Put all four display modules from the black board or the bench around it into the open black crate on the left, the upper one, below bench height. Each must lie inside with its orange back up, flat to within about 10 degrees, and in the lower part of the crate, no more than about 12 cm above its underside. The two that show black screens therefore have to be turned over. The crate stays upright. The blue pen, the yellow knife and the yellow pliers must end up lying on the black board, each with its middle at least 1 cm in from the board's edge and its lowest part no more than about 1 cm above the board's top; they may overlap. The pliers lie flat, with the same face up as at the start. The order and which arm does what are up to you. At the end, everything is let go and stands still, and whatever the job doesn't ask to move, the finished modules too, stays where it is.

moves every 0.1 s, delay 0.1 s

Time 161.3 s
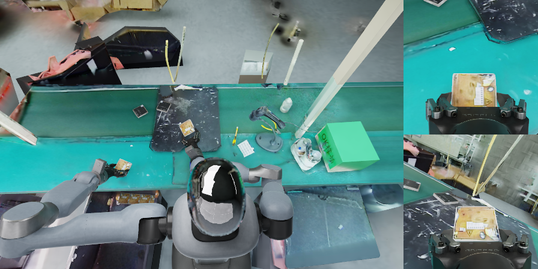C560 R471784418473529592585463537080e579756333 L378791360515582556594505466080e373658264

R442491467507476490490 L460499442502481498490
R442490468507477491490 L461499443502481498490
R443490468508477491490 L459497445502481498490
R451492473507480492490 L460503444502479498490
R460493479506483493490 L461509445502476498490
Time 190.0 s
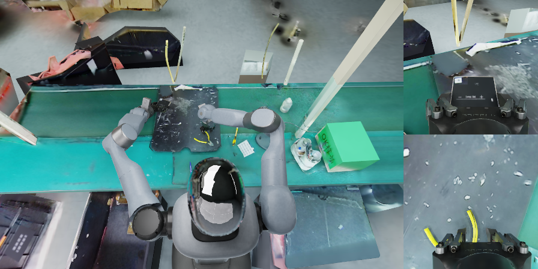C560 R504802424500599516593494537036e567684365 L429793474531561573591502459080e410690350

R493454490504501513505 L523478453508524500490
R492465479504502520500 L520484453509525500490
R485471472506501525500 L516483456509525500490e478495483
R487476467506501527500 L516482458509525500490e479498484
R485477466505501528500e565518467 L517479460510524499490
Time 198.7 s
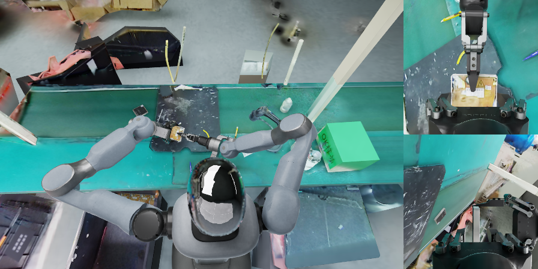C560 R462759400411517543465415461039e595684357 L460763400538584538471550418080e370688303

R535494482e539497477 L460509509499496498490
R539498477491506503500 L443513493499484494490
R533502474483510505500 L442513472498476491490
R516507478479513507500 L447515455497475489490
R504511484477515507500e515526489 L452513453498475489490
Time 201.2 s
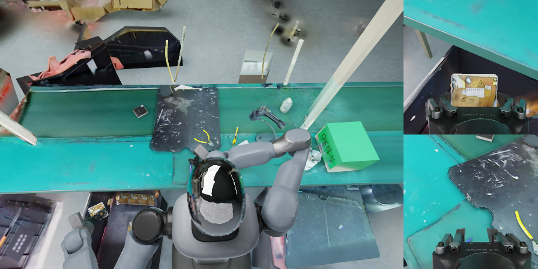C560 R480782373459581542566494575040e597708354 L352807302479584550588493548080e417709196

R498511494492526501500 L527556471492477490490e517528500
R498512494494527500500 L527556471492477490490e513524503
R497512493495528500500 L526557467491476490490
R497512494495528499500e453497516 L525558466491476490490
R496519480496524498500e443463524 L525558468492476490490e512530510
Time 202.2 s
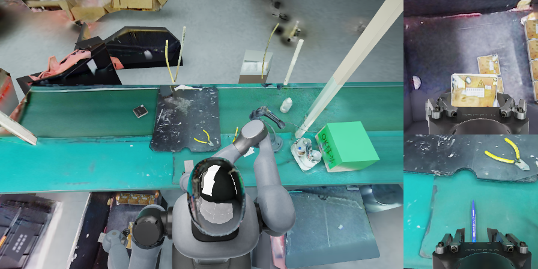C560 R479797354495588547599500510040e556705365 L378865270490599506517496598080e432742205

L511569481495492495490
Re495486502 L509572488497496496490
Re494484502 L507571492498498497490e484530538
R499499502 L505570492498498498490e483529544
L503560491497499498490
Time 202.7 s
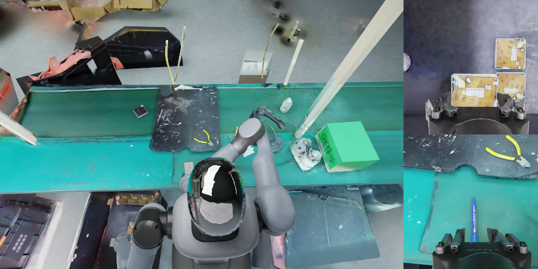C560 R479798353495588547599500510040e553701365 L384900266497600502506498600080e426755220

L504551490497499498490
L501535491
Re497490501 L501525492
Re497490501 L499518493
R500499502 L499515496
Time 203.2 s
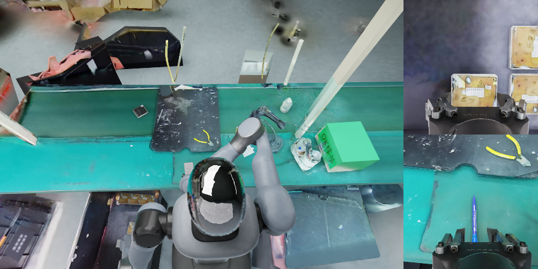C560 R479798353495588546599500511040e552700365 L386920265499600500506500600080e423765236

L498509496
L499505496
L499502497500500500518
L499501498500500500518
L499500498500500500515e494498500
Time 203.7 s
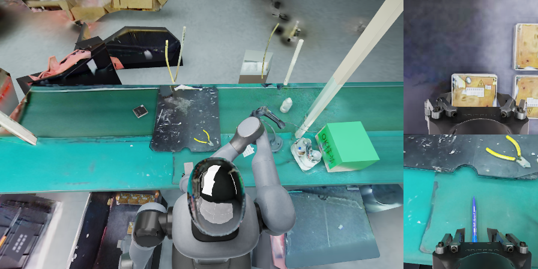C560 R479798353495588547599500511040e551699366 L386923264499600500505500600087e422767241

Re500495500 L499500499500500500505e494498500
Re500495500 L499500497
L500500497
L500500497
L500500497
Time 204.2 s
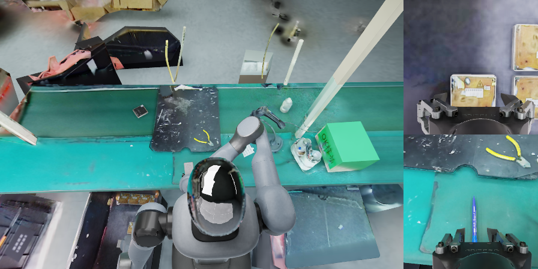C560 R479798354495588547599500511040e551698366 L385923265499600500506500600096e421767241

L500500497
L500500497
L500500497
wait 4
R499509509 L500485500
R497518517 L500471500
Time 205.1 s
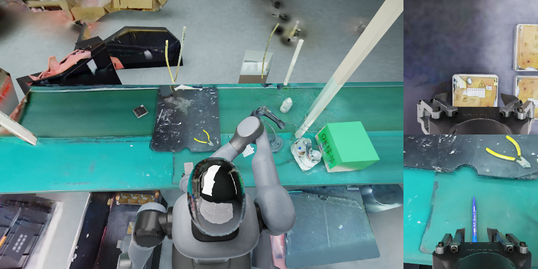C560 R479798354495588547599500511040e551699366 L385922264499600500505500600096e421765239

R500520516 L498457503
R501518511 L496450508
R501516506e506516498 L493439509
R501515504e506518498 L493432509
R501511501499501500491 L492428511502502501500
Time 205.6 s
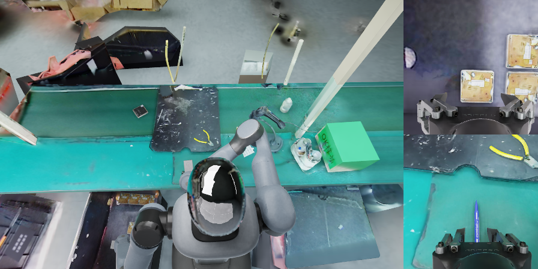C560 R478807360495588547599500511040e552703365 L384899262500600499504501600096e421752219

R500506501499501500491 L492428512503503502500e487454467
R501503501500500500463 L490430519505507506500e485452471
R501501500500500500468 L488431522505510509500
R501501499500500500479 L489434532507514512500
R501500499499500500493 L485435537509516515500
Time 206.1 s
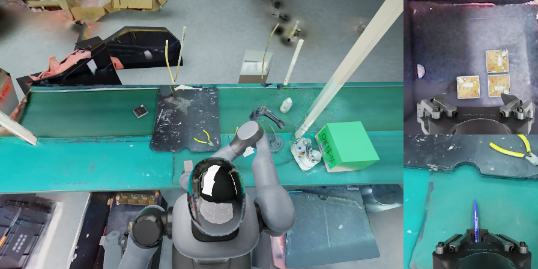C560 R477809361495588547599500510009e553706365 L379864268490599504514497599096e417730203

R501500499499500500493e505506499 L488437540510517515500
R501500499500500500493e505506499 L488438538510517515500
R500501497 L489438537510517515500
R500501498 L488438536510516515500
R500501498 L488438536510516515500
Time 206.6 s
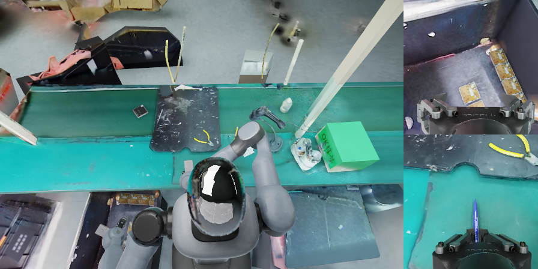C560 R478809361495588547599500510009e554707364 L370833286467591526545491589097e418712196

R500501498 L487438536509516516500
R500501498 L488439536509516516500
R500501498 L489440539509516515500e507481494
R500500498 L492447545508514513507e501495499
L496453553508512512507
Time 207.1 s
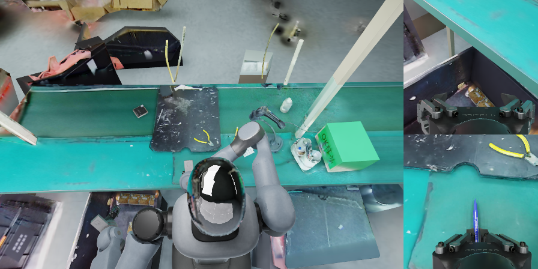C560 R478809361495588547599500510009e554707364 L363803305454574550570495571097e418701194

L504465563507510509505
L508474568505507507500
L514485572504505504500
L517493572503503502500e463555543
L518498571503501501500e465557552
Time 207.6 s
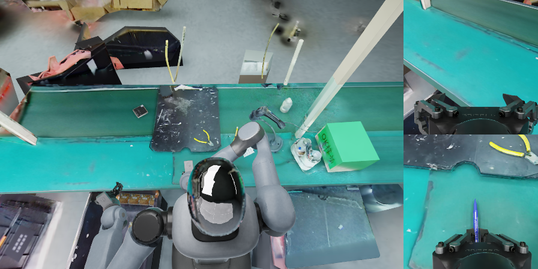C560 R478809360495588547599500511009e554708364 L365790336452563561579500561102e404713205

L517498571503500501500
L517500571
L516499571502501501500
L514499570
L514500570502500501500e495538571
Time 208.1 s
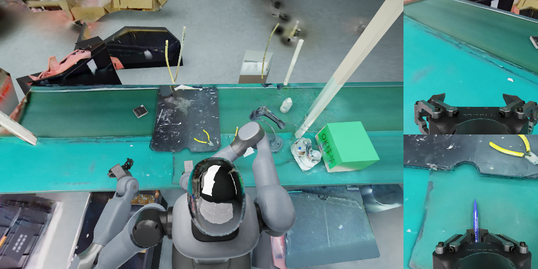C560 R478809360495588547599500510009e554708364 L373790371452561563579499561102e388736236

L513499571502500502500e506540570
L515500571
L514499571502500501500
L514499570
L513501569501500501500
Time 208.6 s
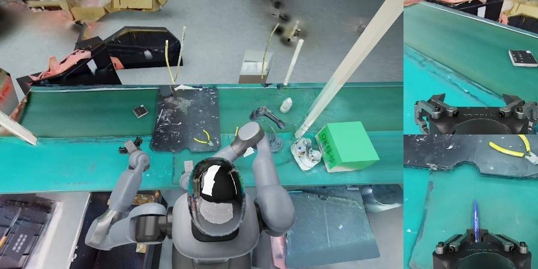C560 R478809360495588547599500510009e554708364 L380790407452558565580499560102e390753271

L513500570
L513502569501500501500
L514504569
L513510567501499501500
L512513565
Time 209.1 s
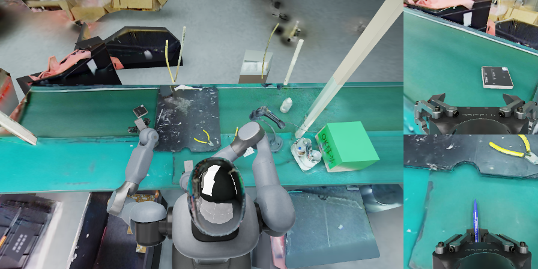C560 R478809360495588547599500510009e554708364 L388791442451556567581499559102e403758303

L509518554e528486551
L506517546
L500510525
L498504507
L497501500
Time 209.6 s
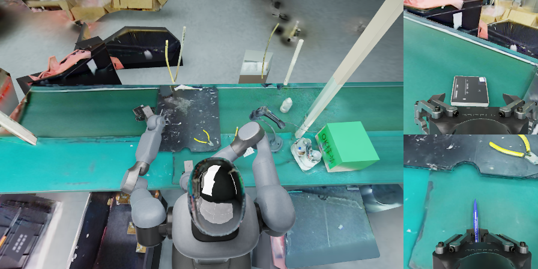C560 R478809360495588547599500510009e554708364 L392797464451555567580499560102e415753324

hold
hold
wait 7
R500484507 L491509511
R500467514 L482517522500501500500
R498464535501501501493 L478522520
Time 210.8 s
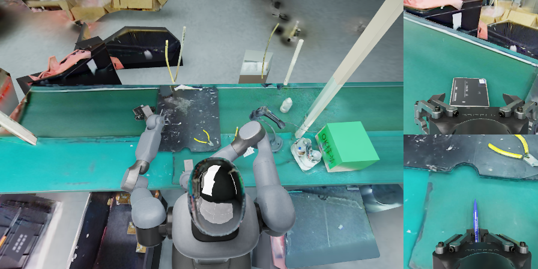C560 R478807361495589546599500510009e555707365 L391798466451555568581499559102e415752325

R499472549500502501493 L480521514499500500500
R501484562501504501493 L488519510
R501491566501505501493 L490517506
R503497566500505500493 L495512503499500500491
R502495568501505500493 L497507501499500500491
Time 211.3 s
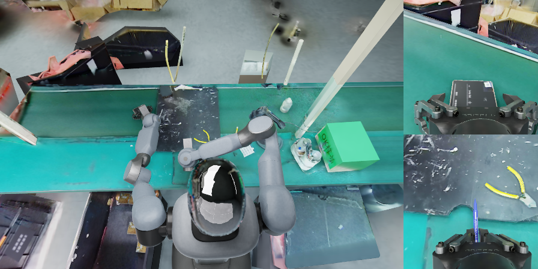C560 R477796386496589546600501507009e562699366 L384807474452555568581499558102e419747333

R502495567501505500493 L498502501499500501464
R502496566501504500493e495510499 L501501501500500500469
R501505556501503500493e493518499 L501501500500500500479
R501518544500503500493 L499501499500500500486
R500525527 L499501499500500500486
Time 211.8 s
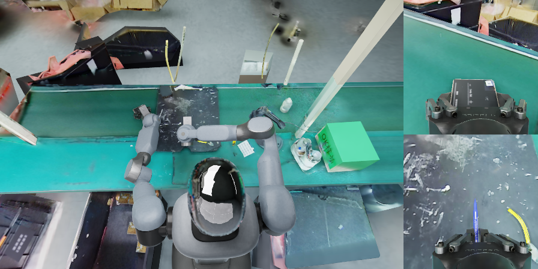C560 R476795417498588547600501502009e561702365 L383808474452555568581500558080e420746334

R502526519 L500501499500500500486
R503523508e496522496
R502518503e499521496
R499511499
R500506500
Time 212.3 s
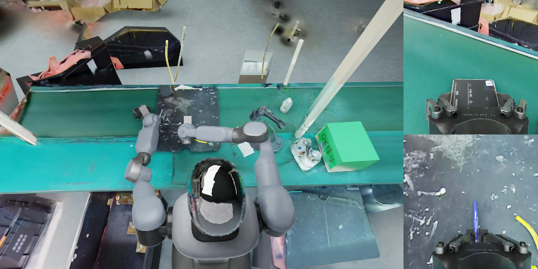C560 R477805423499588547600500501009e558709364 L383808474452555568581500558080e420746334

R498502500500500501533
R498502500500500501533
R499501500500500500526
R500501500500501500509
Re500505499
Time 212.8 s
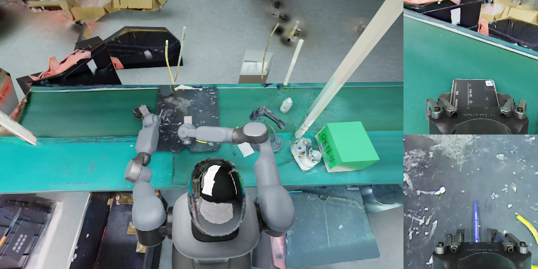C560 R477806423499588547600501501039e558710364 L383808474452555568581500558080e420746334

hold
R499502499
hold
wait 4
R500488498 L502483491
R500475497 L506465482500501500490
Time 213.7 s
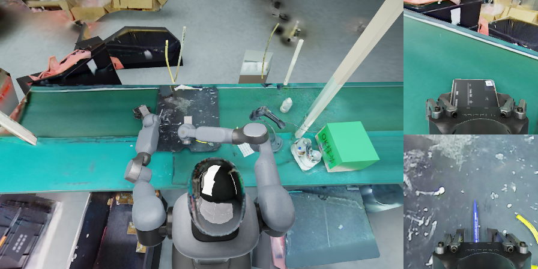C560 R477806423499588547600501500040e559711364 L383808473452556567581500558080e418747332

R499466497501498503500 L518451477504511501490
R499466495501497505500 L532447474507520501490
R501469491500497508500 L535462470508525501490
R500468488500496511500e537496495 L539471474508528501490
R502472485500495515500e548503489 L536480472507529502490
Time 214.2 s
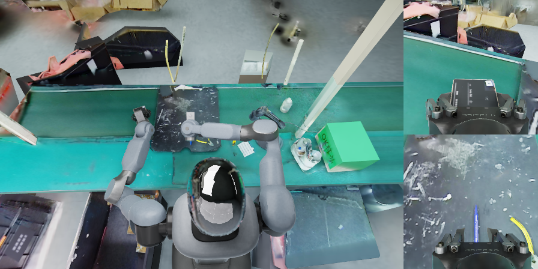C560 R477791420490588546600509504040e569706364 L392791459471551581594499535080e398750309

R501478481499494518500 L535481472507529503490
R503482478499493518500 L534483471507528503490
R502480479500493519500 L534484470507528502490
R502480478500493519500 L532485470506528502490
R503481478499493518500 L530485470506528502490
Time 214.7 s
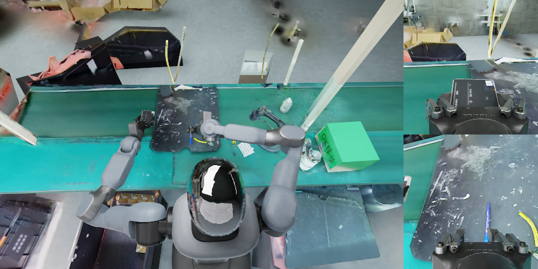C560 R478780412458580543591540514040e594708356 L409782445514540591599501484080e380738289

R504480479499493518500 L529485470507527502490
R504479480499494518500e537513468 L527487470506527503490e492487491
R505481480499494518500e534515467 L527489470506527503490e496493496
R503481480499494519500 L524485472507526502490
R505481481500494519500 L523485472507526502490
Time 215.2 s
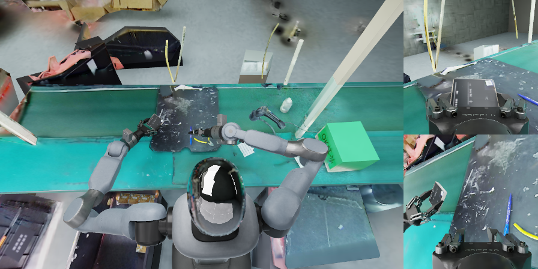C560 R479769403429562534570568522040e614713341 L427775429556532576578509438080e374729284

R505481481500494518500 L524484473507526502490
R502483482499494518500 L524485474506526503490
R498482484499494518500 L526485473506527502490
R493487489499495514500 L526484474507527502490
R489490494499497512500 L526485474507527502490
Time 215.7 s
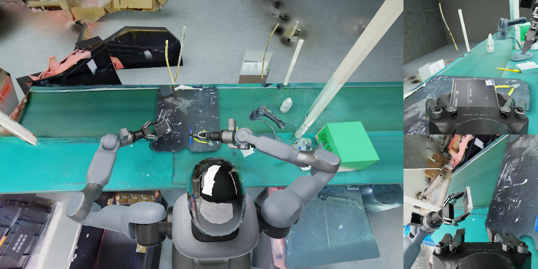C560 R479760394410537524543586528040e623716330 L440768414584528547544519412080e375729290

R479493499500498508500 L526484474507527502490
R474498503500499505500 L525485475507526502490
R482497503500499503500e488513507 L522487478506522501490
R495500502e496508500 L520488481505520501490
R501500502 L511493491503511501490
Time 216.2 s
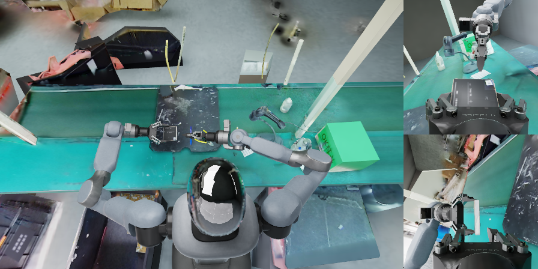C560 R470756393405525520530591528040e618721333 L454761398596528504495531405080e381732305

L501498500502503502490
L497501501
hold
hold
R486503503500500500494
R471506507500500500494
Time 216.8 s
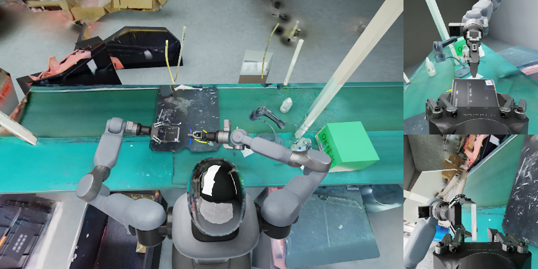C560 R470757393406525521531591528040e617722334 L456760397596529499489532406080e381727309

R464508508
R466510509
R481507506500500499466
R495503502500500500466e495507500
R502502502500501500477e500505497
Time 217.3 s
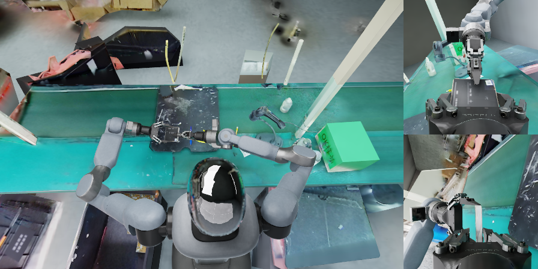C560 R456760396405526520531591528018e607727341 L456760397596529499489533406080e381727309

R500498500500500501489
R500498501500500500489
R500498501500500500489
R500498501
R500498501
R500498501
R500498501
R500498500
L500500500500500500524
L499500500500500500524
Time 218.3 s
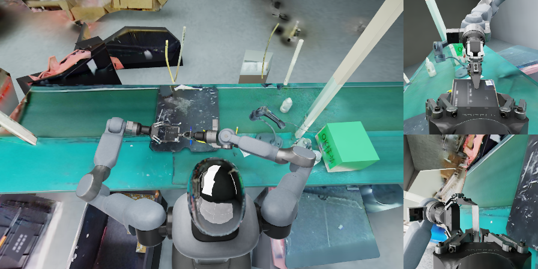C560 R456760396406526520531591528012e607728340 L456760397596529499489533406082e380726308

L498497499501497509519
L498494499502494517506e478468483
R501500500511497498490 L500486496505493522500e476460479
R501500500522494495490 L503488493505493525500
R501503500532491491490 L504486492505494526500
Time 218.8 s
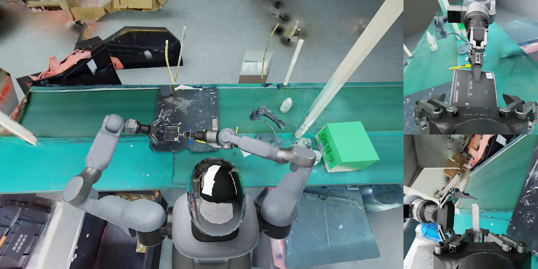C560 R456759396405525520531587539012e607727340 L452760398584554510491532406102e374716303

R500503500539489489490 L505486492505494526500
R501502500545488488490e500495503 L504486493505493525500
R501502500549487487490e501496502 L503486493505493525500
R501502500550486488490 L504488493504495522500
R500502498551485487490 L506489494504496519500
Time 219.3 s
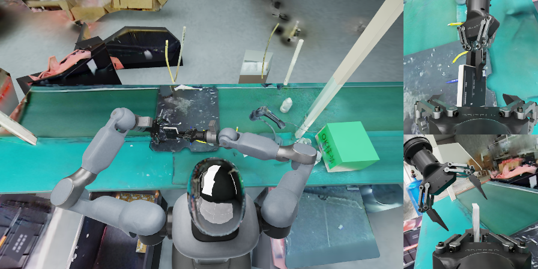C560 R456759397405525521526523594012e607723342 L449756397547585525491532406102e370707300

R501503500551486486490 L506494495502499510500
R501502501551486486490e500492504 L508496496
R501502500552486486490e500496502 L503500498e499491500
R500501501552486488490 L503500498e498489500
R500501499550486488490
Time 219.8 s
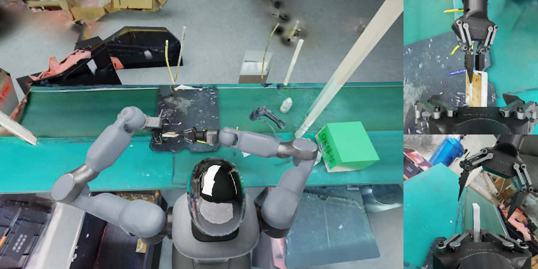C560 R457759398406526521496430571012e607717345 L451754396535590527489533406102e371704304

R500502500549486487490 L502499499
R499501499546487488490 L502499499
R499501499543488489490e499498502 L502499499
R500502499534490491490e500501500 L502499499
R499500500526493494490 L502499499e499491499
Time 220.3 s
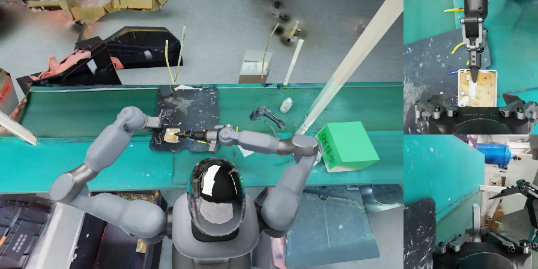C560 R456758397406527520471405490012e606712347 L450754396535590527489533406102e371702304

R500500501514497497490 Le499491499
R499501499503499499490
R499501498
hold
R499501498
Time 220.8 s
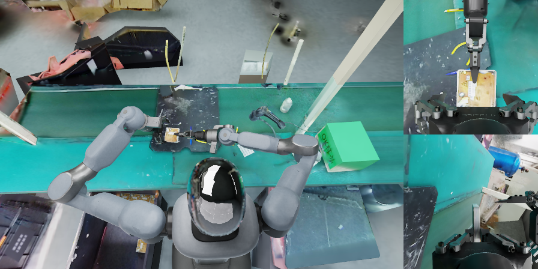C560 R456758398406526521469409472012e606712348 L451754396535590527489533406102e371700304

R499501498
R499501498
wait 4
L503509501
L506518502
L508523500
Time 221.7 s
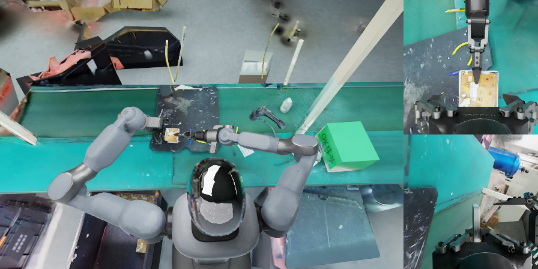C560 R456758397406526521468409472012e606712348 L451755396535589528489534406102e371700304

L509521499
L506514500500500500492
L504509499500500500492
L502504499500500501464
L501503499499500501468
